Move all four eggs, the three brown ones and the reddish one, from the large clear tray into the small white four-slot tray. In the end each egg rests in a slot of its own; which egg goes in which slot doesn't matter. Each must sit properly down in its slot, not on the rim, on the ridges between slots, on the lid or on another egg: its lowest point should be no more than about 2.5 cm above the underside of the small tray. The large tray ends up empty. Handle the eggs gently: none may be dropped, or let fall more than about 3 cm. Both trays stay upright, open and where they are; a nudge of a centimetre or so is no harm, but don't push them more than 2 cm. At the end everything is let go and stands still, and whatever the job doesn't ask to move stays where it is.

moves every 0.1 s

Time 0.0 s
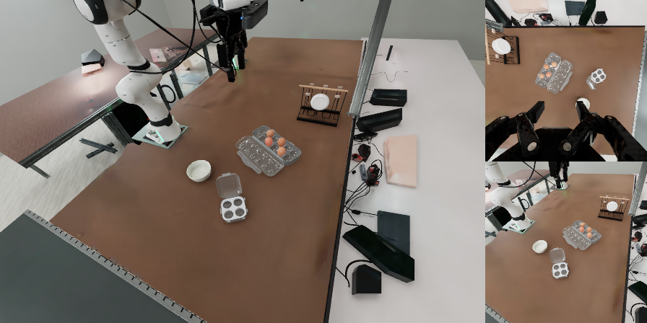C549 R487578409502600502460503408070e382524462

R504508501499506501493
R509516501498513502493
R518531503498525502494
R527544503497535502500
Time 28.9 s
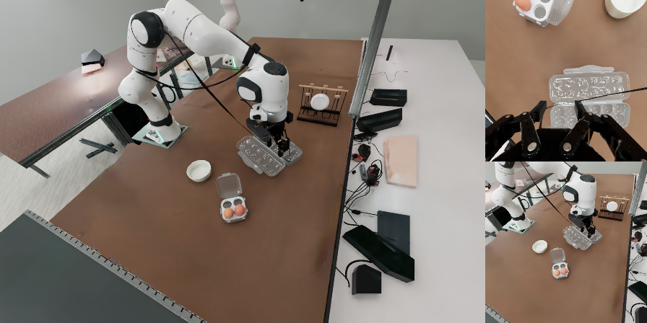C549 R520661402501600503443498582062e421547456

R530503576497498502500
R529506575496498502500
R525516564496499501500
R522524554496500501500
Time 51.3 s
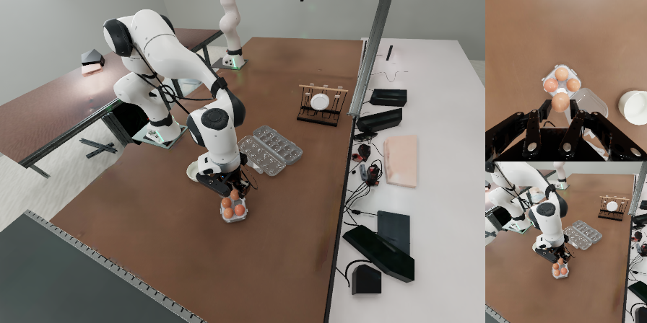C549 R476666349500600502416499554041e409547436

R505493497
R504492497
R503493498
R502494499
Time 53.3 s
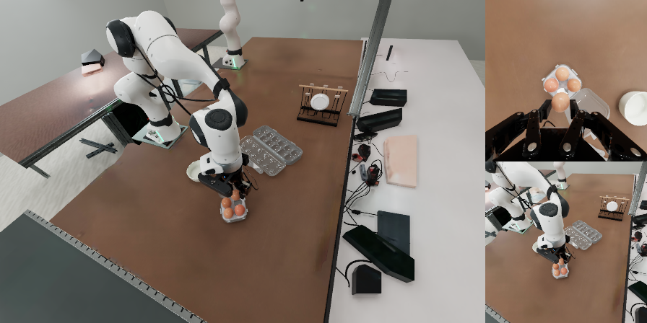C549 R476667350498600501415498553041e411548436

R504528500
R505524499
R506518499498500497490
R506514499498500497490
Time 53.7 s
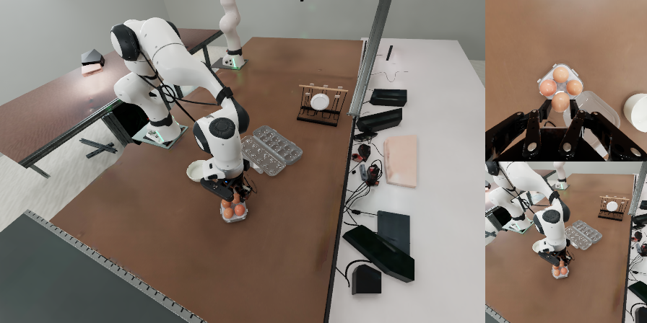C549 R476674349497600501416497554041e413551435

R506510500498500497490
R506508501499500497490
R506506501499500496490
R506505501499500496490
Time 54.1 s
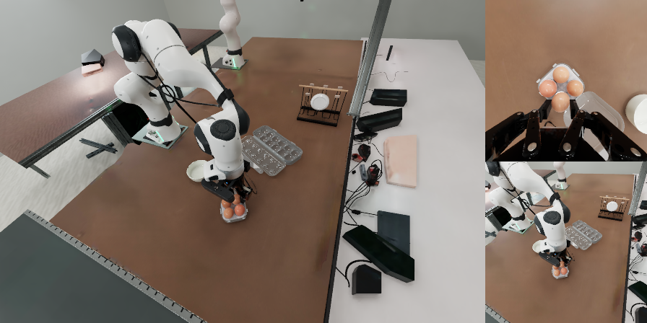C549 R476675349497600501416497554041e413551435

R506505500499500496514
R505506501499500497513
R505506501499500497513
R503505501499500497507
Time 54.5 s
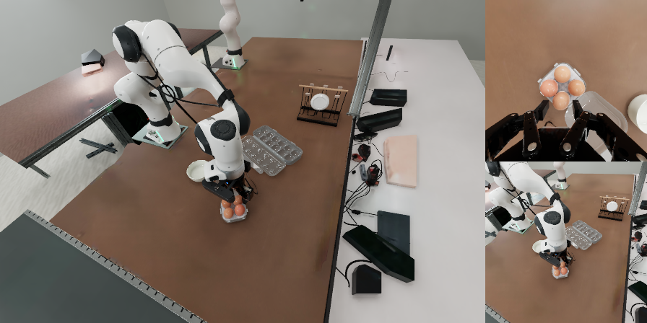C549 R477675349498600500416498554054e413552435

R502504501
R502503501
R501502502
R500501502
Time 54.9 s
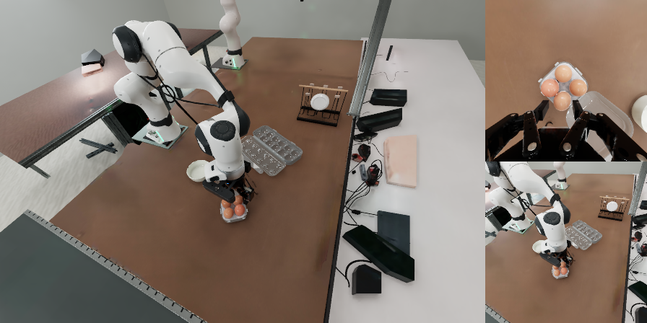C549 R478677349499600499416500554053e414552435

hold
R499498501
R499497501
R499496502
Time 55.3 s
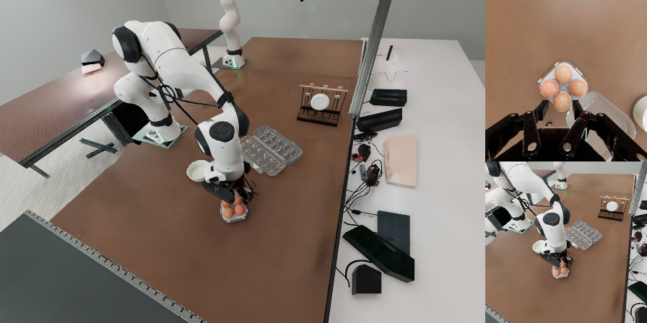C549 R477677349500600500416500554053e413552434

R499497502
R500498502
hold
hold
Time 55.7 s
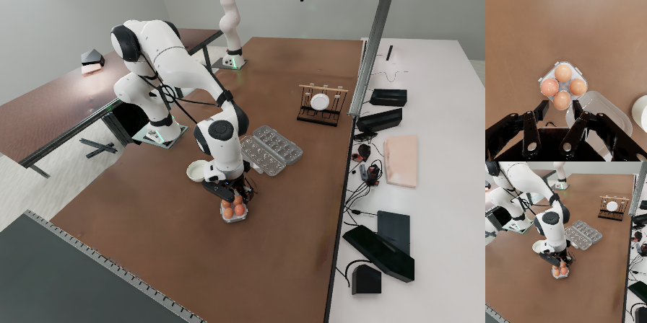C549 R478676349501600500416501554053e413551435

hold
R499494500
R499487500
R499470500
R499454500
R497438502
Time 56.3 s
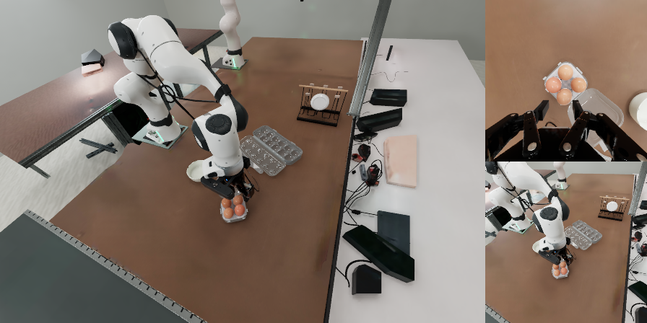C549 R479669349503600500416503554053e410548436

R494427501501500503500
R493436500500500504500
R494449499500500504500
R494472498500501505500
